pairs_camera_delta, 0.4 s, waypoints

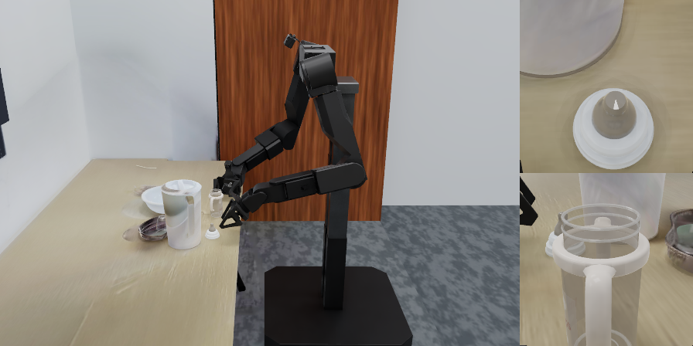R -153 82 2054, -28 38 -88, -96 -9 27, 66. L -128 171 1817, -78 59 23, 2 -34 94, 69. Base. Camera 846, 0 -94 -34

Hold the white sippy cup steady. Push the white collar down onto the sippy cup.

R: position x=+2 y=+0 z=-5 rotation rx=-0.3 ry=-0.3 rz=-0.1 grip=+1 | L: position x=+1 y=+3 z=+2 rotation rx=+0.0 ry=+0.1 rz=-0.3 grip=+2 | base forward=+0 left=+0 turn_left=+0.0
